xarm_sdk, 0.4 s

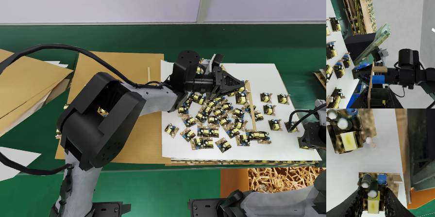R 187 -487 30, 12 -13 -98, -24 -96 10, 23. L 339 -263 132, -9 -100 -2, -16 0 99, 16. Camera 45 -18 523, 49 -2 -87, -3 -100 1
right.set_servo_cartesian([186.7, -486.9, 30.4, 174.0, -8.4, -13.3])
right.set_gripper_position(209)
left.set_servo_cartesian([339.2, -262.8, 132.3, 90.9, -8.9, -5.4])
left.set_gripper_position(145)

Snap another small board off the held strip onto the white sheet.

right.set_servo_cartesian([186.6, -483.7, 21.4, 174.6, -8.2, -13.4])
right.set_gripper_position(0)
left.set_servo_cartesian([339.3, -262.9, 132.4, 90.9, -8.9, -5.4])
left.set_gripper_position(0)
